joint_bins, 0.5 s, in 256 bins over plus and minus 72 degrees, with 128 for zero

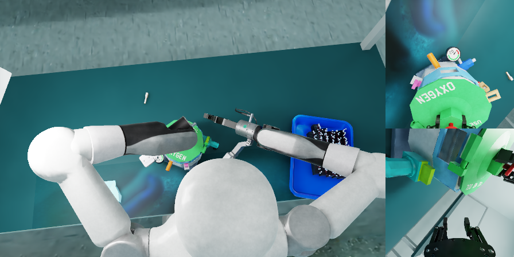R joints 81 60 -107 -112 -42 2 3, 459 -45 196, 54 73 -41, -16 57 80, 34. L joints -125 24 126 -112 44 -49 -32, 375 68 205, 24 -2 -97, 82 53 19, 42. Camera 8 51 1260, 36 -2 -93, -9 -100 -1

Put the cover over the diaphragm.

128 128 128 128 128 128 128 128 127 125 129 131 129 128 132 0
